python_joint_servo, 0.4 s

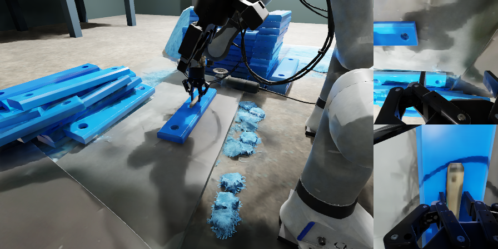R joints 8 24 8 -120 -6 144 -79, 561 -106 49, 0 0 -100, -98 -18 0, 34. L joints 4 -58 -1 -160 0 126 -5, 360 292 349, 41 4 -91, -16 99 -2, 87. Camera 94 724 501, 45 -72 -54, -85 -53 0
right.servo_j([0.143, 0.412, 0.137, -2.100, -0.097, 2.509, -1.387])
right.gripper.move(0.034)
left.servo_j([0.065, -1.007, -0.014, -2.792, 0.006, 2.203, -0.090])
left.gripper.move(0.087)

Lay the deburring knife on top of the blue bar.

right.servo_j([0.140, 0.370, 0.143, -2.100, -0.088, 2.467, -1.388])
right.gripper.move(0.088)
left.gripper.move(0.088)
